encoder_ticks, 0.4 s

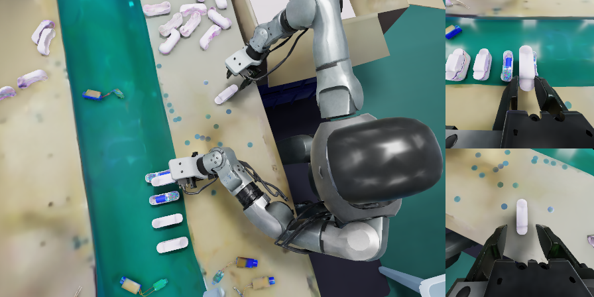R joints 25 -109 35 1 80 -32 29, 168 -327 61, 50 31 -81, 51 -86 -1, 48. L joints -71 -5 -51 37 -76 16 70, 377 -69 68, 76 5 -65, 7 -100 0, 25. Camera 266 48 864, -3 -21 -98, -99 16 0
2333,809,2444,2054,2961,1690,2378,48,1241,1993,1464,2473,1179,2233,2843,25

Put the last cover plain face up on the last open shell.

2209,969,2397,2096,2822,1863,2371,50,1257,2064,1468,2450,1169,2255,2794,0
